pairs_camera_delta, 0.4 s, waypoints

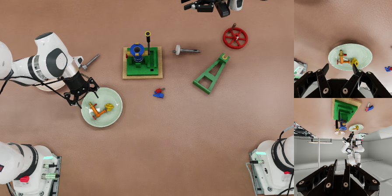R 148 -362 846, -94 32 5, 29 91 -30, 31. L -266 21 1023, 30 69 66, 82 -54 20, 85. Camera 1039, -2 -33 -94

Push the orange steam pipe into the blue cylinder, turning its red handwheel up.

R: position x=-1 y=+1 z=+0 rotation rx=+0.0 ry=+0.1 rz=-0.1 grip=-1 | L: position x=-1 y=+1 z=+3 rotation rx=-0.3 ry=-0.2 rz=-0.1 grip=-4
